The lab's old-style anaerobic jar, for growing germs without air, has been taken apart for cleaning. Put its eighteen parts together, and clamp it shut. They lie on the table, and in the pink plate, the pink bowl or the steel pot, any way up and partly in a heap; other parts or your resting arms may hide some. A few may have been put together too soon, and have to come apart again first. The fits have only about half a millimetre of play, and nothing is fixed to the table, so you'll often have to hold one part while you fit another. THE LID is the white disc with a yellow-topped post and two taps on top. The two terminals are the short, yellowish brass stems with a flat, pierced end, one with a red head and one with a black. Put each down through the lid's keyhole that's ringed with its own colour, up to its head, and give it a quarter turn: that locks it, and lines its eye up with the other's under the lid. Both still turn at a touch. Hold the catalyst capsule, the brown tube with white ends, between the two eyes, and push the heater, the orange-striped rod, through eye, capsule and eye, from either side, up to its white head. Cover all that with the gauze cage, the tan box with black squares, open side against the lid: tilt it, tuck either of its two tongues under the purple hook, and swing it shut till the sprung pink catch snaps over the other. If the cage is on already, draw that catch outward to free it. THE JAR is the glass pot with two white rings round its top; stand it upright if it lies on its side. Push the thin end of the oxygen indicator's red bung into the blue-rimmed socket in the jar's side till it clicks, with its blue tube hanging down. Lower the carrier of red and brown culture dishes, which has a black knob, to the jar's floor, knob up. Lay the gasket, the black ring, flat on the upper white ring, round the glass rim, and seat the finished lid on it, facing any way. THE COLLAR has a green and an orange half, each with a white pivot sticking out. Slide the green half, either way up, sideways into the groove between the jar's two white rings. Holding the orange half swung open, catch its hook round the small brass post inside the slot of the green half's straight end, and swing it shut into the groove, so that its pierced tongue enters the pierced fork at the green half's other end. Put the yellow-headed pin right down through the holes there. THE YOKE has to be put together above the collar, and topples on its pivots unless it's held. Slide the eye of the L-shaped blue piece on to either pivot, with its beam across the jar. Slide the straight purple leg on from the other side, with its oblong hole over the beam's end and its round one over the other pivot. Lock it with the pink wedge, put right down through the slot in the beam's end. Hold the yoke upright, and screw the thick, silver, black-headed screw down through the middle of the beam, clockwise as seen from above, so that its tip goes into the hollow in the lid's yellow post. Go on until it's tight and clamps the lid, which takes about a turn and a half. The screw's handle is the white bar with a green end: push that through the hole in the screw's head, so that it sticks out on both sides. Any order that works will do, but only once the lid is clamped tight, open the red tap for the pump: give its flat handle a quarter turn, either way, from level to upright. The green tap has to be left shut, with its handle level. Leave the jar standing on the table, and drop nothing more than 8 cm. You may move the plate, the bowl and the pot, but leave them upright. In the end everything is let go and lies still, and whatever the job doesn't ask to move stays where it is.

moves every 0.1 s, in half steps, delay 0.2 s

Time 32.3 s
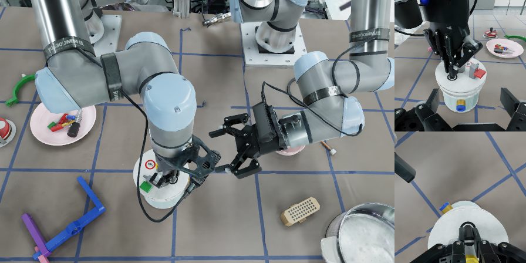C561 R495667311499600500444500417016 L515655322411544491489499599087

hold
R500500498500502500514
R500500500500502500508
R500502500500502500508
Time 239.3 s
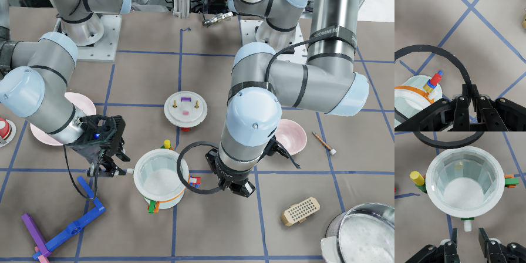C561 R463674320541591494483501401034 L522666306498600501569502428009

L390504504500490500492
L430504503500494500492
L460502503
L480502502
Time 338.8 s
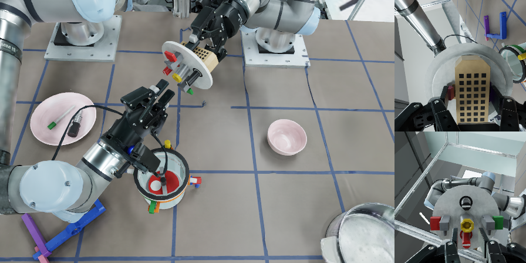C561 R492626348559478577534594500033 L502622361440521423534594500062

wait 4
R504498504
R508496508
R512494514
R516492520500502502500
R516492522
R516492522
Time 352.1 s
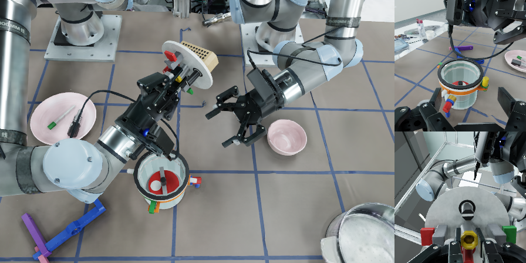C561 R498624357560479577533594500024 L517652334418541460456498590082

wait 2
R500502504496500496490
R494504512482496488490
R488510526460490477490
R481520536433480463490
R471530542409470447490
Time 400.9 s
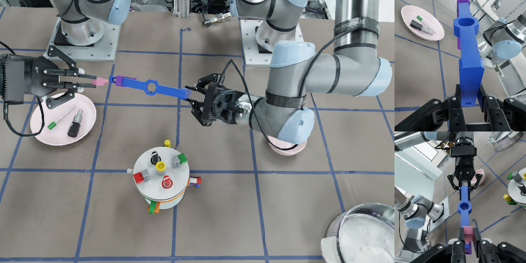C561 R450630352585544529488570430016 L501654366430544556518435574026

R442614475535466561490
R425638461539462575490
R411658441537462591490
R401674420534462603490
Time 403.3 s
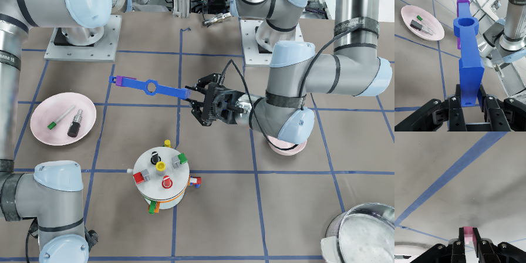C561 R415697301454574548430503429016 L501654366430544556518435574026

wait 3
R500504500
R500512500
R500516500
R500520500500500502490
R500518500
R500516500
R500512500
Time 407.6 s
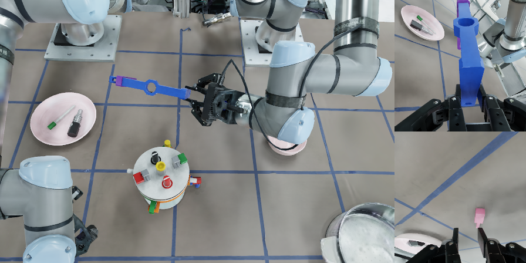C561 R419690307466576555430518432031 L501654366430544556518435574026

R559374709510522386500
R577366711500524378500
R595364703488528376500
R607366688476532378500
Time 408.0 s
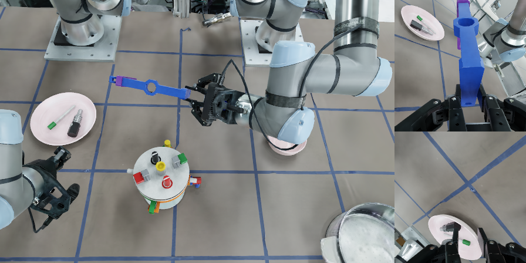C561 R422677329503577564440552440031 L501654366430544556518435574026

R613372668464536385500
R612382646454538393500
R606394620448540405500
R596410596447538419500
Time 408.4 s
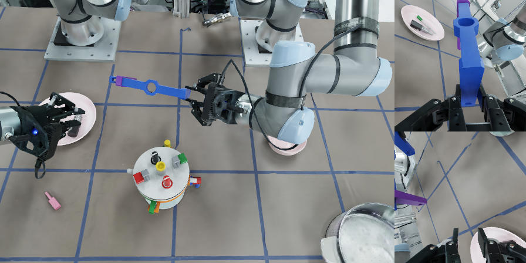C561 R434661352549568555465573441031 L501654366430544556518435574026

R581428575451536433500
R565446553457532449500
R547462537467524465500
R528478522478516478500
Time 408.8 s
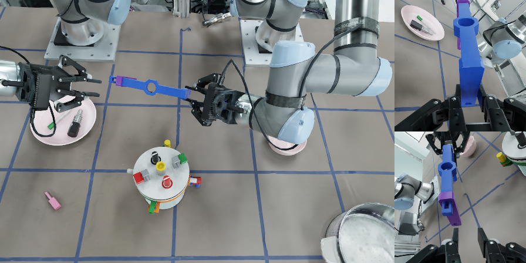C561 R446649365578554532481569431031 L501654366430544556518435574026

R516488514488510488500
R508494508494504494500
R504498504
hold
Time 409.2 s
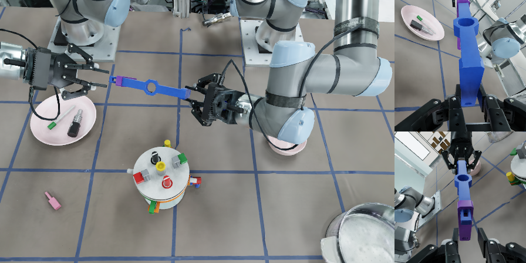C561 R451646368586547520483564425031 L501654366430544556518435574026

hold
hold
hold
hold
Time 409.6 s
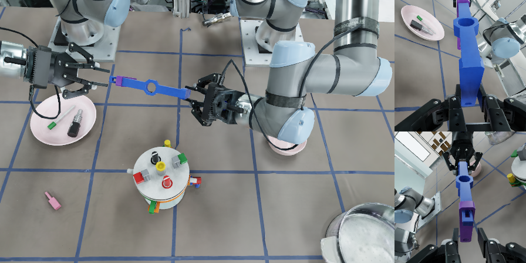C561 R451645369586546519483563424031 L501654366430544556518435574026

hold
R506504502500500500511
R514510504500500498511
R514510504500500498511
R520512504500500498511
R522512504500498498506
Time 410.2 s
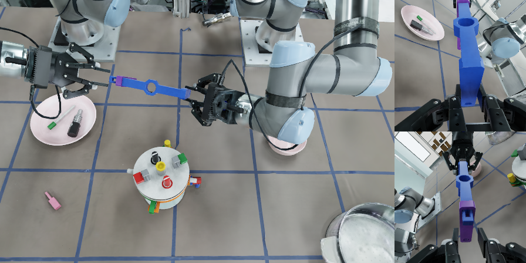C561 R451646369587546519483563424034 L501654366430544556518435574026

R522514504
R522514504
R522512504
R516510504
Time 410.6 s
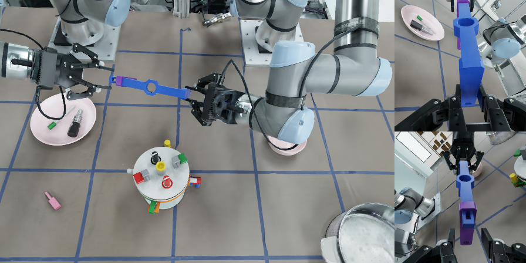C561 R454647370587546519484563424042 L501654366430544556518435574026

R516508504
R514508504
R514508504
R514508502
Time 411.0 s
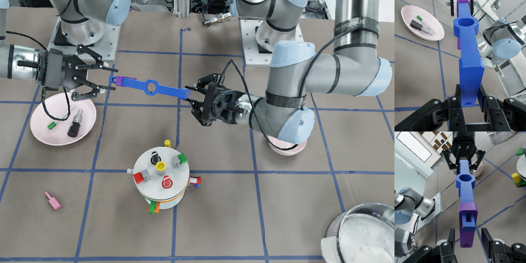C561 R456648370587545520484563424042 L501654366430544556518435574026

R514508502
R512506502
R512506502
R510506502
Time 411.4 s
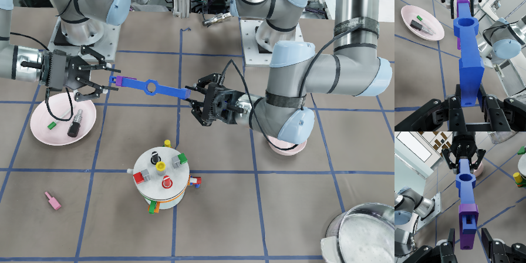C561 R457649370587545520484563424042 L501654366430544556518435574026

R510506502
R510504502
R508504502
R508504502
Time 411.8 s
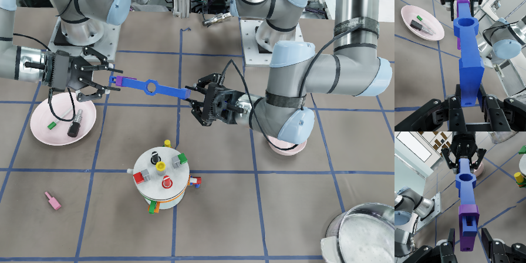C561 R459650371587545520484563424042 L501654366430544556518435574026

R508504502
R508504502
R510504502
R510504502
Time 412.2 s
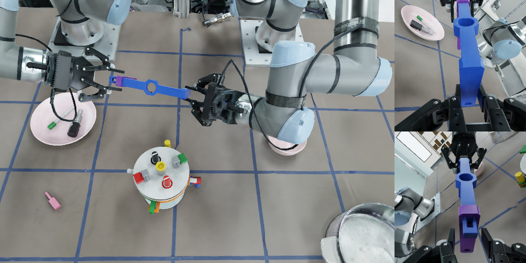C561 R459650371587545520484563424042 L501654366430544556518435574026

R510504502
R508504500
R504502500
hold
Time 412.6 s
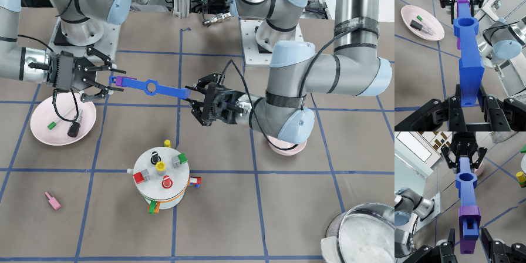C561 R460651371587545520484563424042 L501654366430544556518435574026

R502500500500500500460
R502500500500500500460
R502500500500500500460
hold
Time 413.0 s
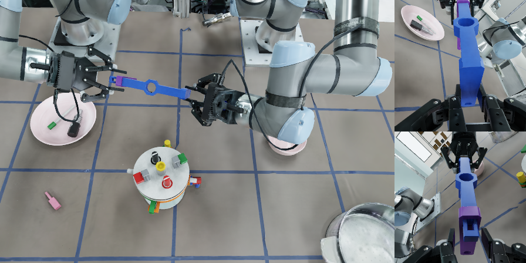C561 R461651371587545520484563424042 L501654366430544556518435574026

R500500500500500500466
R500500500500500500474
R500500500500500500474
R500500500500500500474
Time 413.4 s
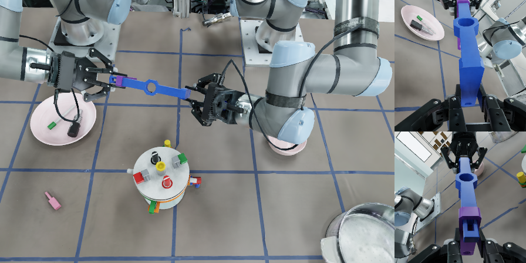C561 R461651371587545520484563424026 L501654366430544556518435574026

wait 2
R498500500
R494500500
R490500502
R486500502
R482500504
R478500504
R474500504
R474500504
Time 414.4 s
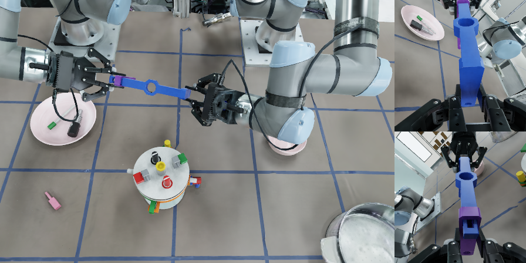C561 R460651371587545520484563424026 L501654366430544556518435574026

R474500504
R480498502
R480498502
R482498502
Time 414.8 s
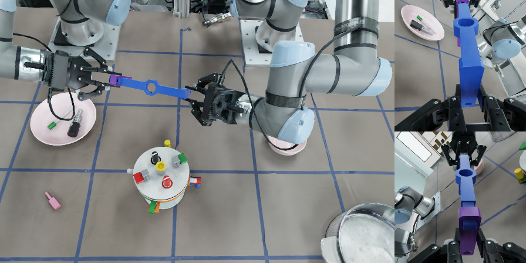C561 R457651372587545520484563424026 L501654366430544556518435574026

R482498502
R482498502
R484498500
R484498500
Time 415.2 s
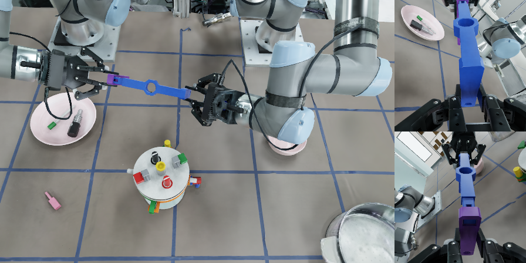C561 R455651373587545520484564424026 L501654366430544556518435574026

R486498500
R486498500
R488498500
R488498500
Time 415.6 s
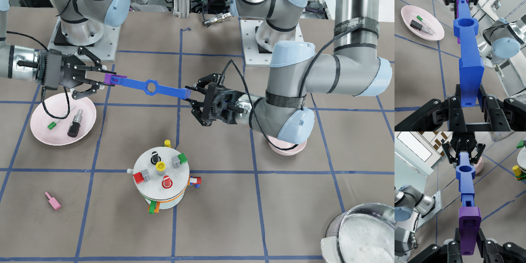C561 R453651373587545520484564424026 L501654366430544556518435574026

R488498500
R488498500
R490498500
R490498500
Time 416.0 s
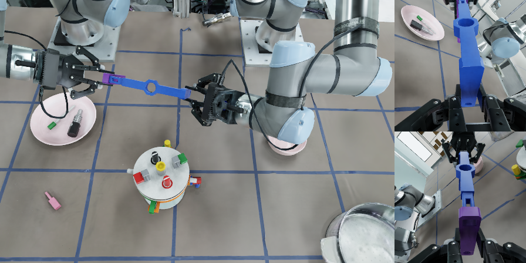C561 R452651373587545520484564424026 L501654366430544556518435574026

R490498500
R490498500
R490498500
R490498500
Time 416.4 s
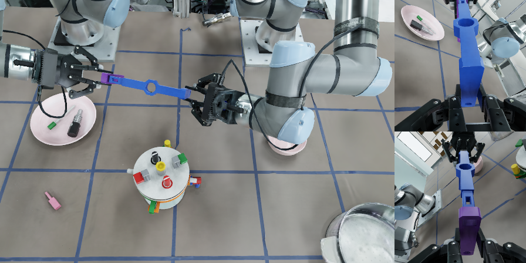C561 R451651373587545520484564424026 L501654366430544556518435574026

R490498500
R492498498
R494498498
R494498498
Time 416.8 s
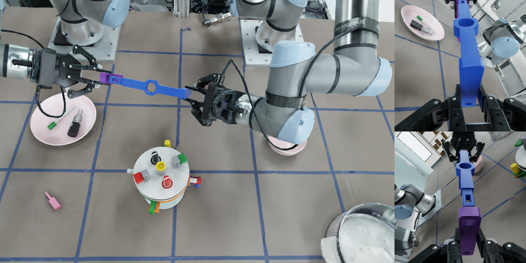C561 R450651374587545520484564424026 L501654366430544556518435574026

R496498498
R496498498
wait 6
R500504494496500500490
R500512472490500502490
R497522440480498506490
R496534404468498509490
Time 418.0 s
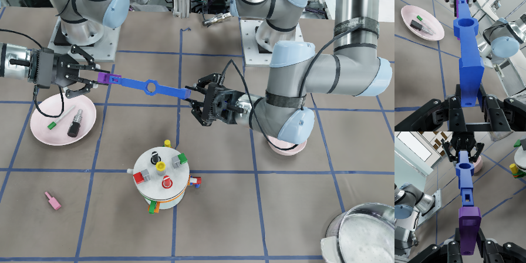C561 R449651373587545520484563424026 L501654366430544556518435574026

R498544368454496511490
R503548338444494513490
R509548316436492511490
R519544306432490511490
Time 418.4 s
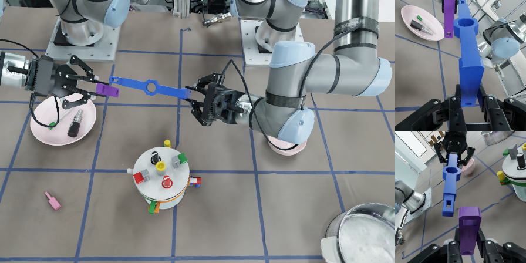C561 R449654363585550515483553417026 L501654366430544556518435574026

R527536306430490509490
R535528317432490507490
R539520337438490505490
R538512367448490503490
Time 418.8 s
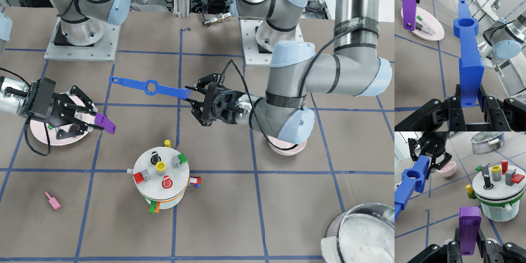C561 R450660341582557503484527405026 L501654366430544556518435574026

R532508401460492503490
R523504438474494502490
R515504464484496500490
R510502482492498500490
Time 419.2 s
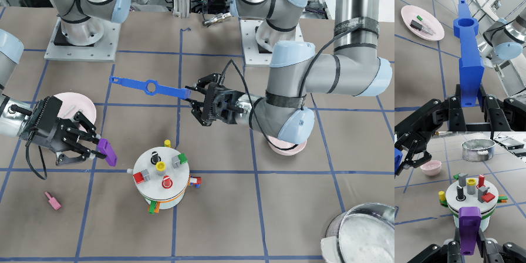C561 R454662324581558493488505401026 L501654366430544556518435574026

R506502492
R504502496
hold
hold
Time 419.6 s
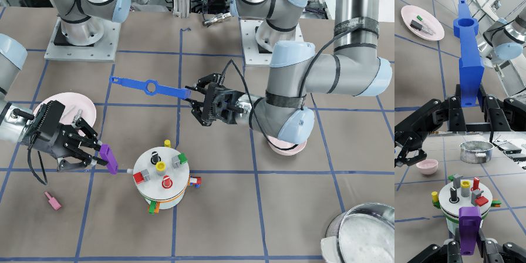C561 R455662320581558491489500401026 L501654366430544556518435574026

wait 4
L502504486496500502490
L507512450482498504490
L514520396462494509490
L525524338442492513490
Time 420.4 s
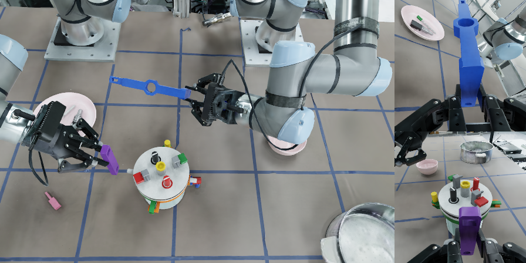C561 R456662320581558491489500401026 L501654366430545556518436574026

L537524289424490515490
L548518261412490517490
L556508257410490515490
L556498279416492513490
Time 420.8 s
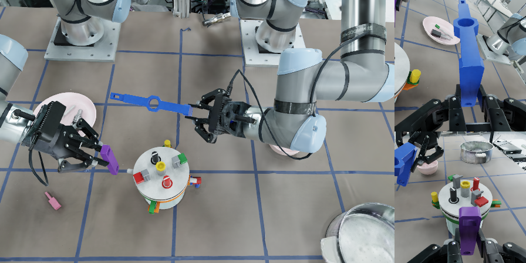C561 R456662320581558491489500401026 L503657349426552544519453586026

L547494327434494509490
L534494383454496505490
L521496432472498502490
L511498464486498502490
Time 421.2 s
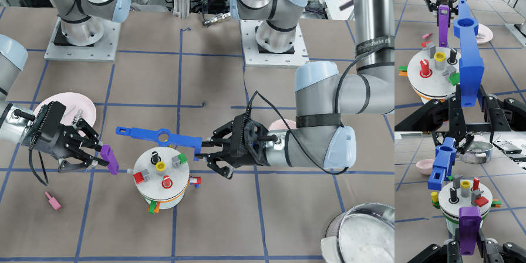C561 R456662320581558491489500401026 L510658323422559522517486598026

L506498482492500502490
L504498490
L502500494
hold
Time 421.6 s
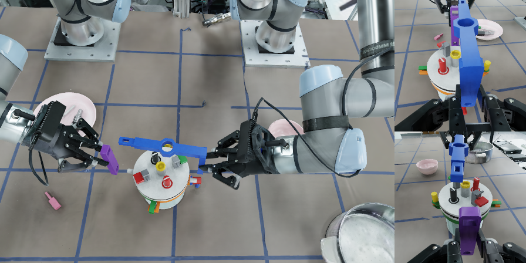C561 R456662320581558491489500401026 L512657317421560516517495598026

hold
hold
hold
L502518494498500500490
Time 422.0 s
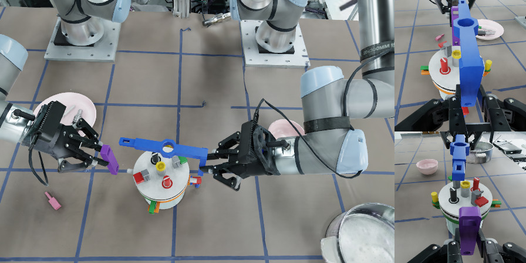C561 R456662320581558491489500401026 L512657316421559516517496598026

L508554478492498500490
L510570470488498500490
L510564474490498500490
L506546482492500500490
L504528492
L502514496
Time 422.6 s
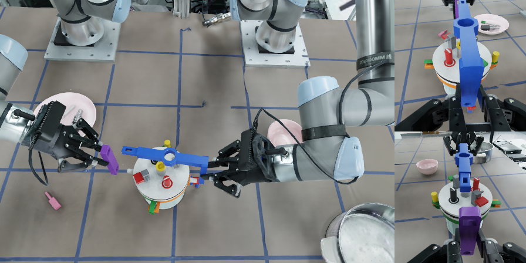C561 R456662320581558491489500401026 L513663313421560513516500599026

L500508500
L500504502
hold
hold
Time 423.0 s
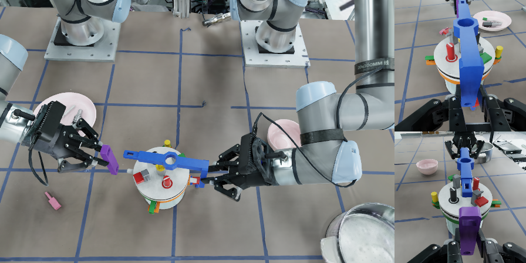C561 R456662320581558491489500401026 L513666312421560512516501599026

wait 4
L498498500
L496498500
L494498498
L490498498
L488498498
L488498498
L488498500
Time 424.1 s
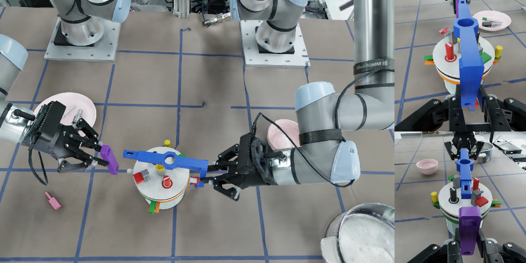C561 R456662320581558491489500401026 L513666313421560513516501599026

L486498500
L490498500
L488500500
L488500500
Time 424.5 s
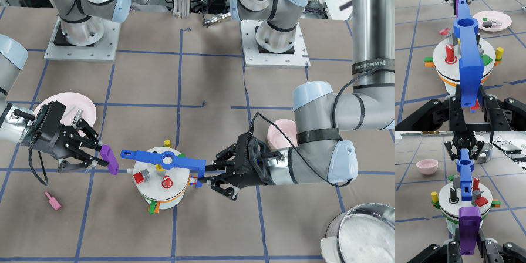C561 R456662320581558491489500401026 L511666313421560513517501599026

L488500500
L488500500
L490500502
L490500502
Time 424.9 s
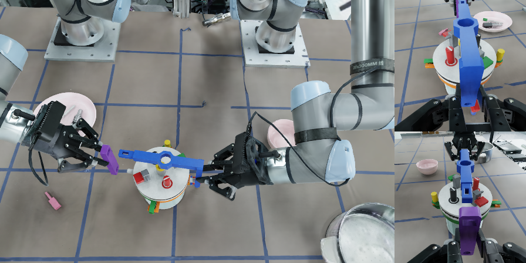C561 R456662320581558491489500401026 L510666313421560512517501599026

L490502502
L490500500
L490500500
L490500500
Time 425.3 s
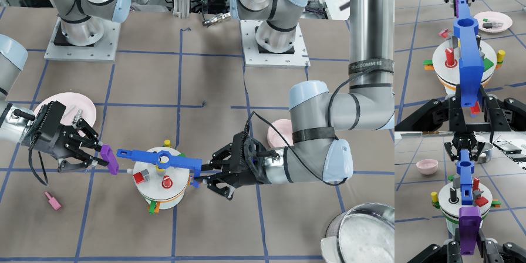C561 R456662320581558491489500401026 L509666313421560513517501599026

L490500500
L490502500
L490502500
L490502500
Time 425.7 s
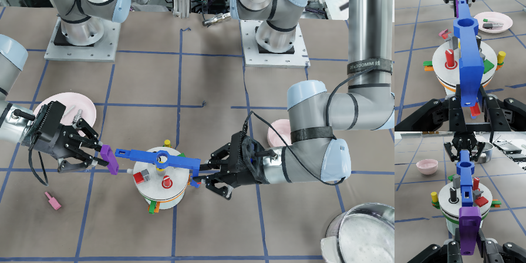C561 R456662320581558491489500401026 L508666313421560512517501599026

L492502500
L494502500
L496502500
hold
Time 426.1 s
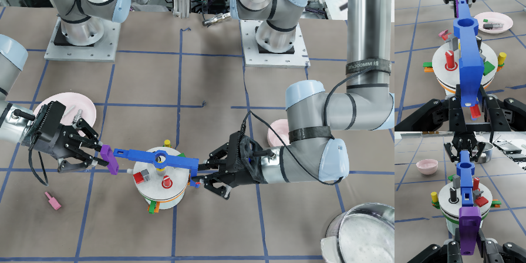C561 R456662320581558491489500401026 L507666313421560512517501599026

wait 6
R502500500
R504500500
R508500500
R512500500
R514500500
R514500500
R512500500
